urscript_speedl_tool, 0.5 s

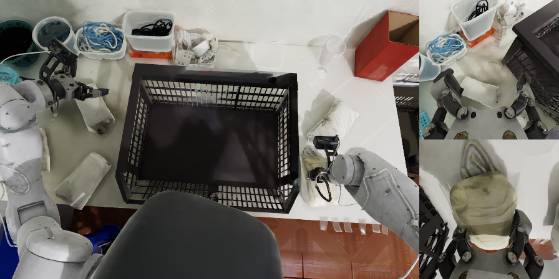R 374 897 142, 1 99 11, 100 0 -4, 89. L -353 712 413, 51 58 63, 78 0 -63, 120. Camera 923, 0 96 29, 100 0 0

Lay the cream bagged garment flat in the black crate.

speedl(in_tool([0.003, -0.001, -0.033, 0.00, 0.00, 0.00]), a=5) # right
rq_move(152) # right
speedl(in_tool([0.000, 0.000, 0.000, 0.00, 0.00, 0.00]), a=5) # left
rq_move(0) # left
